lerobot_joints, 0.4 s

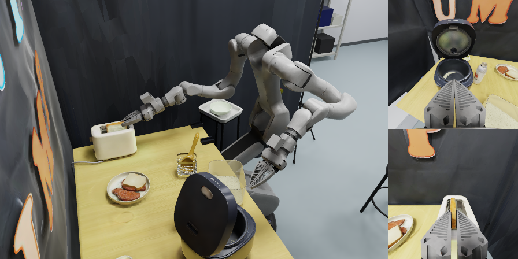R joints -72 -13 -7 -118 20 -43 -17, 680 -223 188, 94 -2 -35, -2 -100 0, 14. L joints 131 4 -68 -163 -69 56 10, 297 499 257, 78 28 -56, 34 -94 0, 0. Camera 813 1248 1123, -29 -77 -56, -94 35 0
{"right_j1.pos": -72.1, "right_j2.pos": -12.8, "right_j3.pos": -6.7, "right_j4.pos": -117.9, "right_j5.pos": 20.0, "right_j6.pos": -43.3, "right_j7.pos": -17.1, "right_grip.pos": 12, "left_j1.pos": 130.8, "left_j2.pos": 3.6, "left_j3.pos": -68.1, "left_j4.pos": -162.5, "left_j5.pos": -68.5, "left_j6.pos": 55.6, "left_j7.pos": 10.2, "left_grip.pos": 0}

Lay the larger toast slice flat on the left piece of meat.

{"right_j1.pos": -71.8, "right_j2.pos": -12.5, "right_j3.pos": -7.0, "right_j4.pos": -117.9, "right_j5.pos": 19.8, "right_j6.pos": -43.4, "right_j7.pos": -17.5, "right_grip.pos": 0, "left_j1.pos": 130.8, "left_j2.pos": 3.6, "left_j3.pos": -68.1, "left_j4.pos": -162.5, "left_j5.pos": -68.5, "left_j6.pos": 55.6, "left_j7.pos": 10.2, "left_grip.pos": 0}
